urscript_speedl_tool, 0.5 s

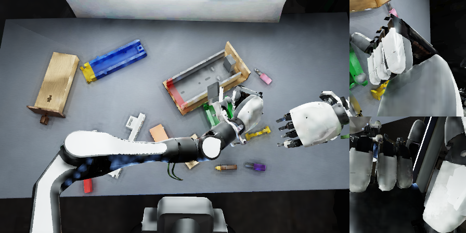R 305 737 159, 4 87 -49, 99 1 11, 33, tips 39 101 69, 40 44 76, 25 72 4, 39 72 -9, 55 69 -26. L 147 831 302, -11 94 32, 94 0 34, 13, tips 31 -88 67, 31 -50 67, 17 -69 6, 32 -69 -7, 46 -70 -20. Camera 867, -2 96 29, 100 2 0

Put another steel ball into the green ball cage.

speedl(in_tool([0.000, 0.000, 0.000, 0.00, 0.00, 0.00]), a=5) # right
rq_move(155) # right
set_thumb([0.000, 0.000, 0.000]) # right
set_index([0.000, 0.000, 0.000]) # right
set_middle([0.000, 0.000, 0.000]) # right
set_ring([0.000, 0.000, 0.000]) # right
set_little([0.000, 0.000, 0.000]) # right
speedl(in_tool([-0.006, 0.005, 0.016, 0.00, 0.00, 0.00]), a=5) # left
rq_move(255) # left
set_thumb([0.000, 0.000, 0.000]) # left
set_index([0.000, 0.000, 0.000]) # left
set_middle([0.000, 0.000, 0.000]) # left
set_ring([0.000, 0.000, 0.000]) # left
set_little([0.000, 0.000, 0.000]) # left
